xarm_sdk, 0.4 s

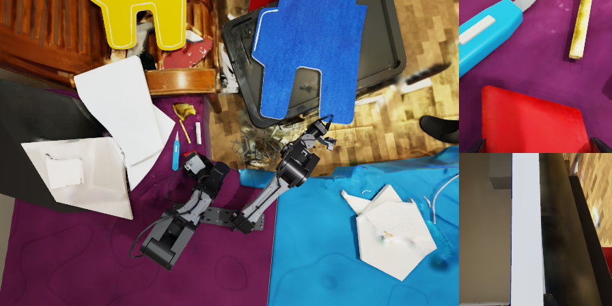R 472 -432 -21, 75 -66 -1, -1 1 -100, 10. L 228 131 14, 58 59 -55, 71 -70 0, 49. Camera 217 -74 951, 5 6 -100, 12 -99 -5
right.set_servo_cartesian([472.3, -431.7, -21.4, -90.7, -0.1, -131.3])
right.set_gripper_position(89)
left.set_servo_cartesian([228.0, 130.7, 14.3, -179.8, -56.3, 45.2])
left.set_gripper_position(421)

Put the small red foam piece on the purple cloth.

right.set_servo_cartesian([471.3, -431.4, -25.4, -91.5, -0.6, -131.2])
right.set_gripper_position(765)
left.set_servo_cartesian([227.9, 131.7, 15.3, -179.1, -56.6, 44.6])
left.set_gripper_position(576)
